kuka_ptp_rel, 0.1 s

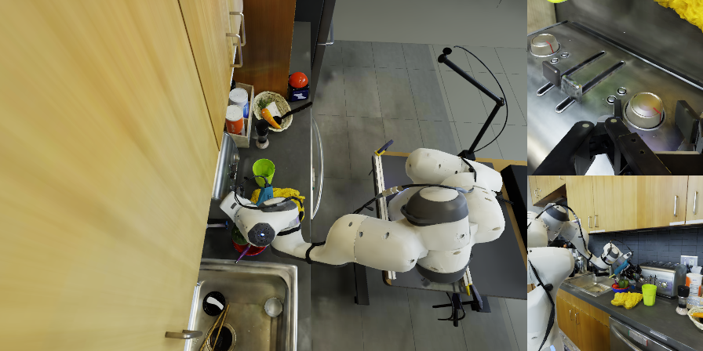R joints 70 55 -63 -114 7 155 6, 674 23 237, 35 -59 -73, -7 76 -65, 53. Camera 532 422 1226, 3 -45 -89, -100 -6 -1

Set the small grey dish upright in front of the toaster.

PTP_REL {A1 1.52, A2 -1.91, A3 -1.15, A4 -0.33, A5 0.10, A6 -1.88, A7 -0.79}
GRIP(52.1)
